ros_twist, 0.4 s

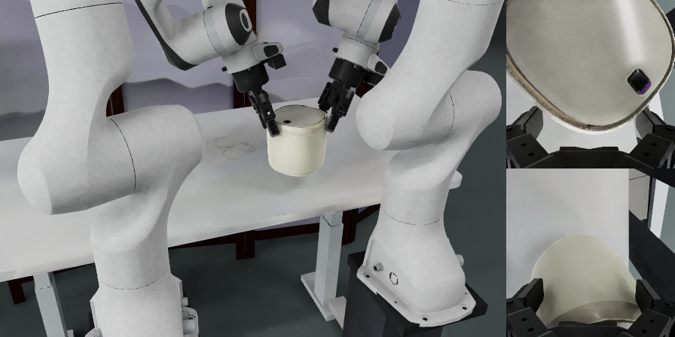R 361 -245 155, -16 46 -87, -96 16 25, 85. L 377 -118 157, -28 -29 -92, -96 16 24, 85. Camera -666 281 705, 82 -28 -51, -32 -95 0

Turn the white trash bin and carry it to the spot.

right_twist: {linear: {x: -0.029, y: -0.070, z: -0.011}, angular: {x: -0.05, y: 0.03, z: -0.71}}
right_gripper: {position: 0.085}
left_twist: {linear: {x: 0.045, y: -0.094, z: -0.014}, angular: {x: -0.09, y: 0.02, z: -0.70}}
left_gripper: {position: 0.085}
